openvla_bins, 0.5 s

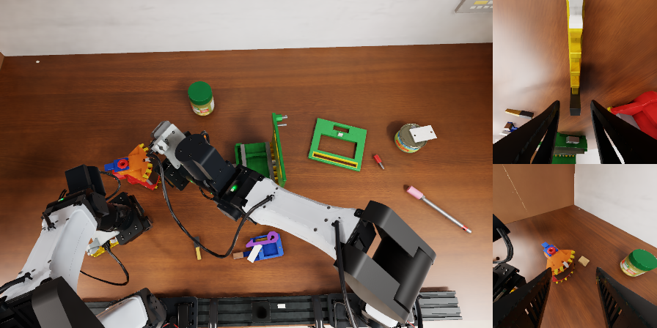R -182 -29 667, -74 -33 59, 58 -76 30, 61. L -253 139 750, 23 22 95, -55 -78 31, 42. Camera 785, -1 -36 -93

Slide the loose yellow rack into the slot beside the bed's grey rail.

128 128 128 128 128 128 163 128 128 128 128 127 129 0
